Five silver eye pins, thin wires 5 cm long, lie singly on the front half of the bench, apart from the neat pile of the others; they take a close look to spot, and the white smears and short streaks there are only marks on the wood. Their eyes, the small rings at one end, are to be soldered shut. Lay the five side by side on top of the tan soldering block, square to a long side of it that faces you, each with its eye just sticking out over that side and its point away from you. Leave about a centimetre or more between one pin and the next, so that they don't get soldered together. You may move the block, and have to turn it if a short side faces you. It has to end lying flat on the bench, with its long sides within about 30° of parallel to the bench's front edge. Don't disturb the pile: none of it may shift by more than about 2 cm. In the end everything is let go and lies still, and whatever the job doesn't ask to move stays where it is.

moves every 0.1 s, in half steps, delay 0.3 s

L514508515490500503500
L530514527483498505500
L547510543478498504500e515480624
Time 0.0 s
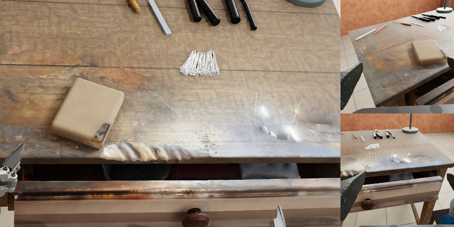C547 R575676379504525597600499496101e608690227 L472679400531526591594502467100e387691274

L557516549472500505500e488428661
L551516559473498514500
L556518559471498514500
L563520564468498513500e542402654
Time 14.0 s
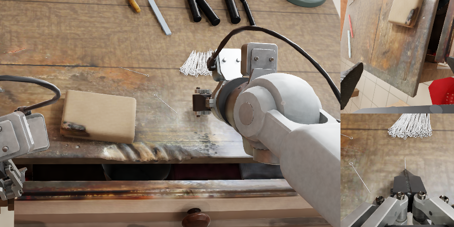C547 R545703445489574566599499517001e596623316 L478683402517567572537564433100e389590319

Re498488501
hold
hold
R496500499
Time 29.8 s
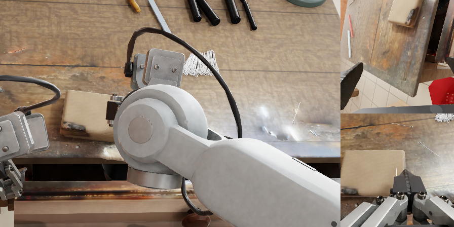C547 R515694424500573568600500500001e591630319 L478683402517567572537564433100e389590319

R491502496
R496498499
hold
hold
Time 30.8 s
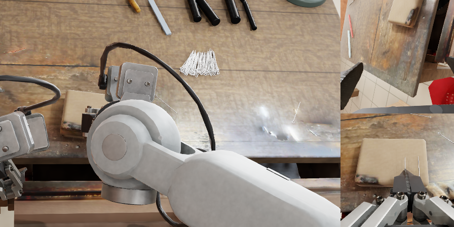C547 R510697424498573568600500502001e589633321 L478683402517567572537564433100e389590319

R501508504500500500514
R501502502500500500511
R501500502500502500508
hold
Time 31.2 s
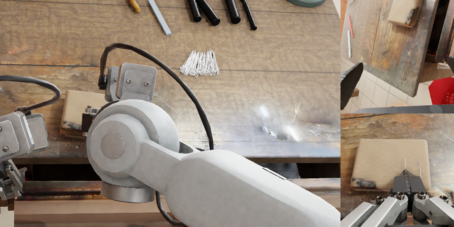C547 R510699425499573568600500502004e588634321 L478683402517567572537564433100e389590319

R501494502
R502490501
R502476501500500500508
R501466502500500500508
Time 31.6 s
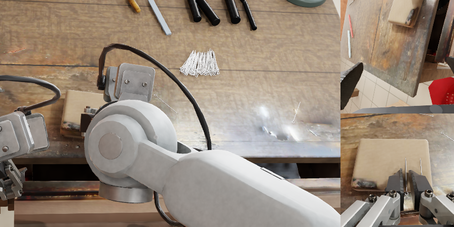C547 R510699425499573568600500502012e587634321 L478683402517567572537564433100e389590319

R501472504502500499506
R501488502
hold
hold
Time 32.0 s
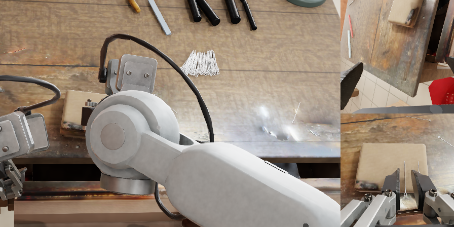C547 R510694425499573568600500502019e587632321 L478683402517567572537564433100e389590319

R502500501
R502500501
R502500501
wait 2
R527494507500504500500
R551490511498508501500
R582488519498512501500
R601486526498514501500
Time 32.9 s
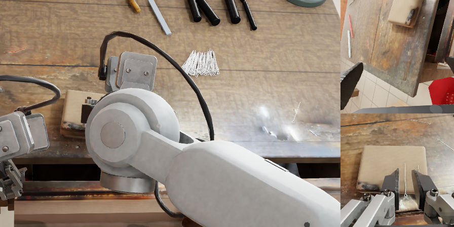C547 R513694425500573568600499500020e590632320 L478683402517567572537564433100e389590319

R614490529498518501500
R613492527501518502500
R609498526501516502500e533512476
R611504528500516500500e528514480
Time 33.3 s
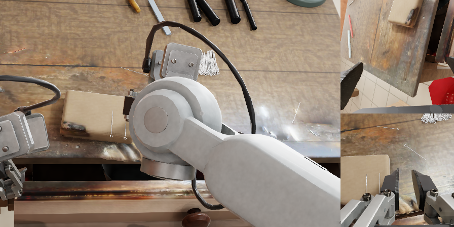C547 R531692430507574567600499491020e595631317 L478683402517567572537564433100e389590319

R609512526500518500500
R610518524500518500500
R610522524500516500500
R613528525500516500500
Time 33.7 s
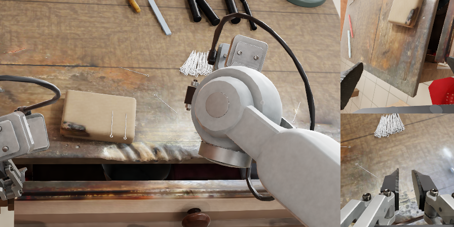C547 R553692435514574566598499480020e601632313 L478683402517567572537564433100e389590319

R601530522500516500500
R590528519500514500500
R561522512500510500500
R546516508500508500500
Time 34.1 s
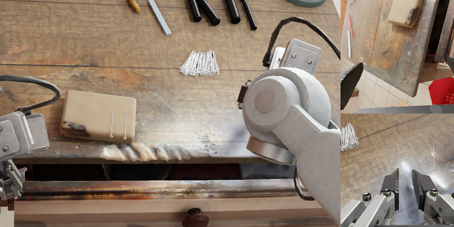C547 R574697440521573565595500469020e604633311 L478683402517567572537564433100e389590319

R520510505
R507504502
hold
hold
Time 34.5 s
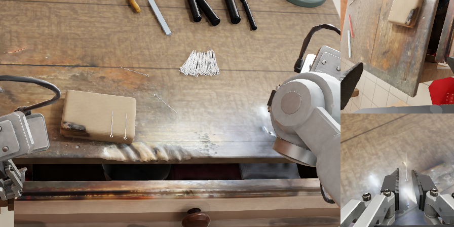C547 R584700442524573563594499465020e604635310 L478683402517567572537564433100e389590319

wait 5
R505508511500500500495
R508518523500500500495
R512522520499500498494
R511520511
R507518504
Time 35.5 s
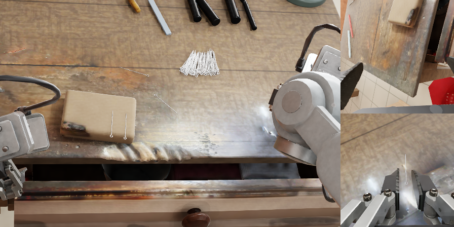C547 R584701444524573564594500465016e603635311 L478683402517567572537564433100e389590319

R504516501
R502514499500500500495
R501512498500500500495
R501512496498500501495e499490502
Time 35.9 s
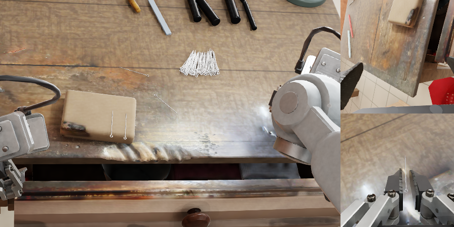C547 R585704446524573564594500465013e601636312 L478683402517567572537564433100e389590319

R499512496498500501495e499488502
R499510496498500499495
R496510495
R496496495
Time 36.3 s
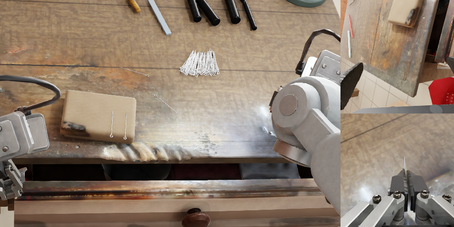C547 R586705447525572564593500464002e601636312 L478683402517567572537564433100e389590319

R496484495
R485462500498498501507
R477444508
R482456509
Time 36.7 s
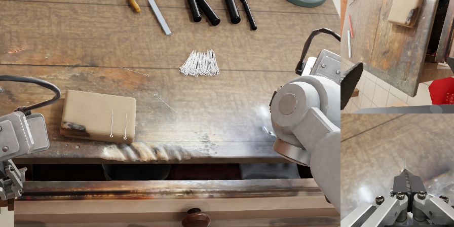C547 R585704446525573563593499464001e601634313 L478683402517567572537564433100e389590319

R489482505
hold
R503500497
R503500497
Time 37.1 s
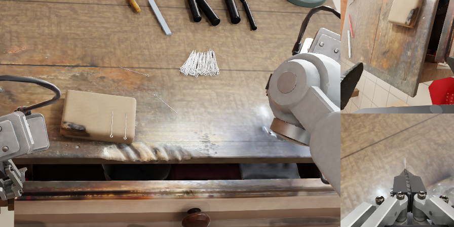C547 R582697447524573564594500465001e600632314 L478683402517567572537564433100e389590319

R504500499
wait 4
R476496490500498500500
R450492483500494500500
R408486473500488500500
R387482466500484500500
R374482464499482502500
R374484464501482502500
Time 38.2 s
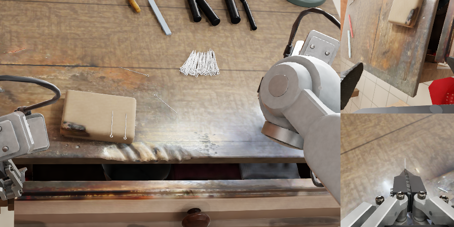C547 R571696443522574564595499469001e600631314 L478683402517567572537564433100e389590319

R377486465502484501500
R374492462500484500500
R374496462500484500500
R375498461500482500500e469524517
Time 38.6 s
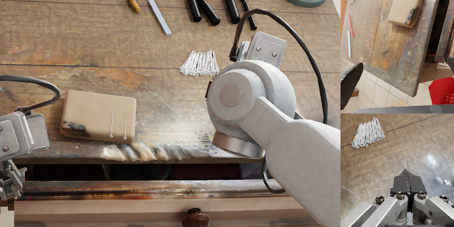C547 R548694436515574566598499479001e597631316 L478683402517567572537564433100e389590319

R379502460501484502500e469530517
R379508458501484502500
R391508464502484499500
R402508469502486499500
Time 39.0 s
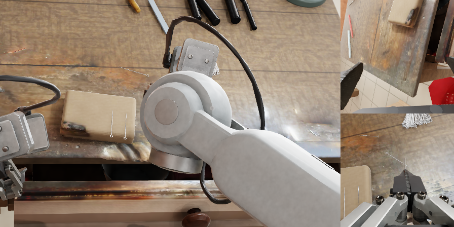C547 R527694429508574567599499488001e592633319 L478683402517567572537564433100e389590319

R434510477500492500500
R454506484500494500500e481520507
R479502493e492516502
R488502495
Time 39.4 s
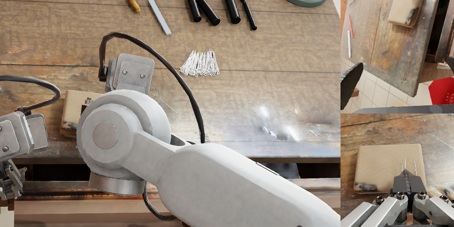C547 R507695423502573568600499497001e585636322 L478683402517567572537564433100e389590319

hold
hold
hold
hold
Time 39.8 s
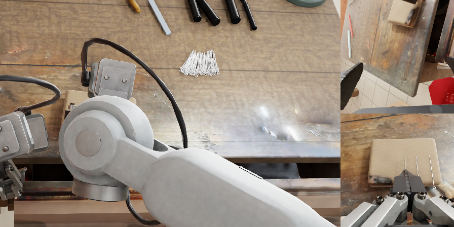C547 R505696422502573568600499498001e584637323 L478683402517567572537564433100e389590319

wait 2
R501510512500496500500
R504518522500494500500
R511516518
R509512510
R504510505
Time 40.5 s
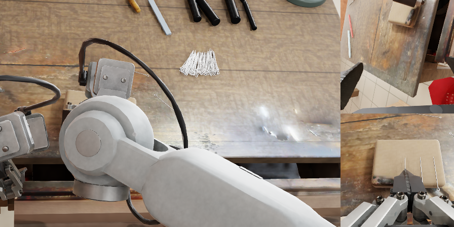C547 R505697424499573568600500501001e583638323 L478683402517567572537564433100e389590319

R503510503500500500514
R502506501500500500511
R502500501500500500508
R504500501
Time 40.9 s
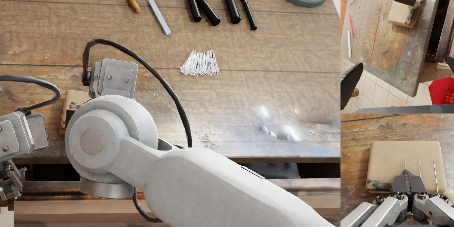C547 R505699425499573568600499502004e583638323 L478683402517567572537564433100e389590319

R504494501
R504490501
R502478501500500500508
R502466501500500500508
R503474503500500500506
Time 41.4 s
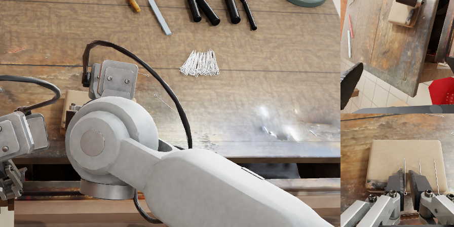C547 R505698425499573568600499502012e583638323 L478683402517567572537564433100e389590319

R503488503
hold
hold
hold
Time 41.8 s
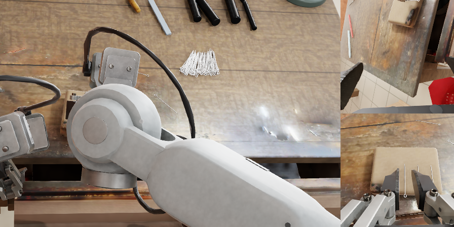C547 R505694425499573568600500502019e584636323 L478683402517567572537564433100e389590319

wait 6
R510486520502490501500
R521472538505478503500
R544472561511472503500
R544484571514466505500
R548512568514468505500
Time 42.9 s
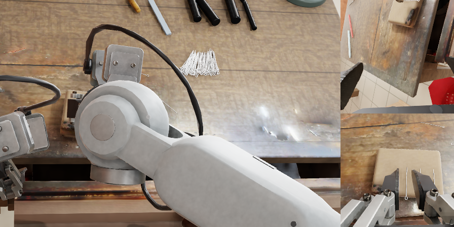C547 R506691429492572569599501511020e587635321 L478683402517567572537564433100e389590319

R549526565516472504500e518486491
R541544557513476503500e503494497
R541552553512480499500
R529542540510488499500
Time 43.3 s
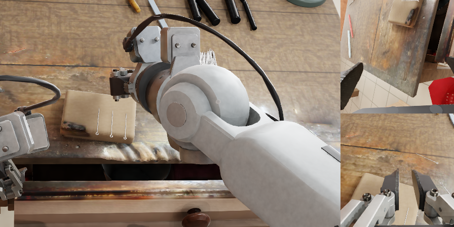C547 R512691442471563572593503536020e593633318 L478683402517567572537564433100e389590319

R519540524506492500500
R505520511502494501500
R504510505
hold
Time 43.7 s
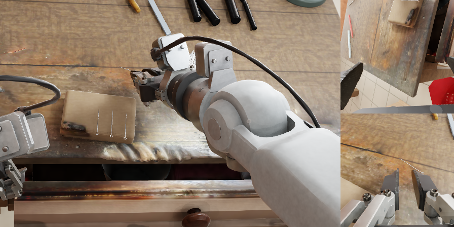C547 R518698450462558572589500546020e593634318 L478683402517567572537564433100e389590319

R493500498
R493500498
R494500500
R494500500
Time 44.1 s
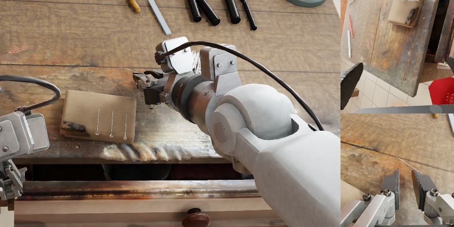C547 R519700451462558572588500547020e591636319 L478683402517567572537564433100e389590319

R494500500
R496500499
R496500499
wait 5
R479510514500500500487
R458518530500500500487
R460520529500500500492
R482518524
R502516516
R504516505
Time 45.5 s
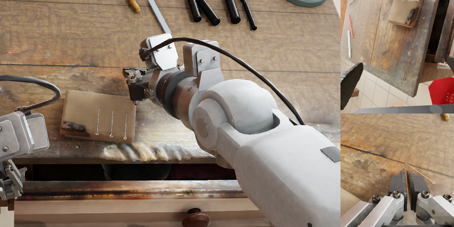C547 R511702455461558572588500548005e586637322 L478683402517567572537564433100e389590319

R507510511
R509504518
R513502524
R517502524e481514505
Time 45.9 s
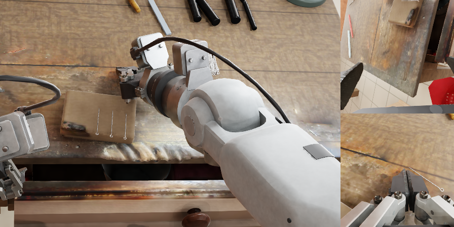C547 R511704457461557572588500547004e582639323 L478683402517567572537564433100e389590319

R519504526e481514505
R519502524
R523502525
R523502525
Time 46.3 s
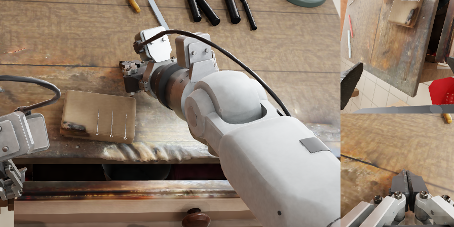C547 R512704461461557572588500548004e578640325 L478683402517567572537564433100e389590319

R522502521
R519502518
R513496509
R507488502
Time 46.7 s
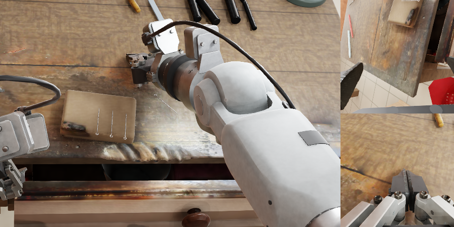C547 R515704465461557572588500547004e574641326 L478683402517567572537564433100e389590319

R512482491500502500516
R518480483500502500516
R518486481500500500511
R505490486
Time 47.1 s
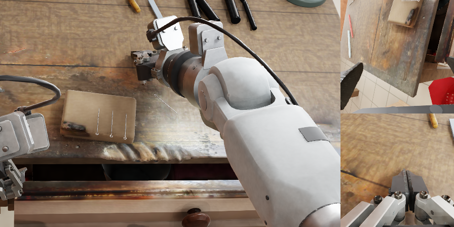C547 R518702465463558573589499546013e575640326 L478683402517567572537564433100e389590319

R503492489
R508494490
R514496490
R511496489
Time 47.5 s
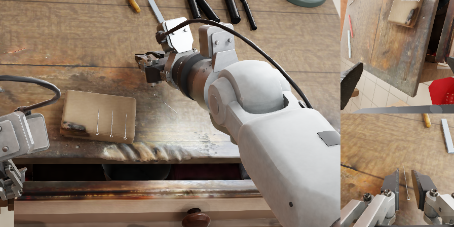C547 R520701463462558573588499547019e580639324 L478683402517567572537564433100e389590319

R509494489
R508494492
R505496495
R501496498
